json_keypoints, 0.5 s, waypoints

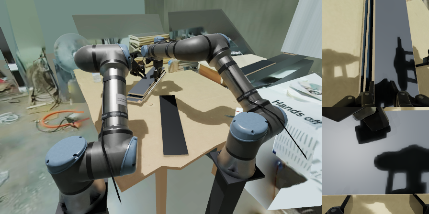R 836 -135 58, 2 5 -100, 88 -47 0, 88. L 885 -29 84, 22 -60 -77, -40 -77 49, 29. Camera -401 111 584, 83 -18 -53, -22 -98 0
{"right": {"points": [833.2, -141.5, 177.4, 788.4, -110.0, 57.8, 883.1, -160.9, 57.3]}, "left": {"points": [859.3, 42.4, 176.8, 875.4, -48.5, 96.2, 895.1, -10.5, 72.3]}}

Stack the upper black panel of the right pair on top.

{"right": {"points": [843.9, -134.3, 164.5, 799.9, -101.6, 45.0, 894.4, -152.4, 44.5]}, "left": {"points": [868.8, 37.0, 162.2, 883.1, -54.7, 82.4, 903.1, -18.1, 58.4]}}
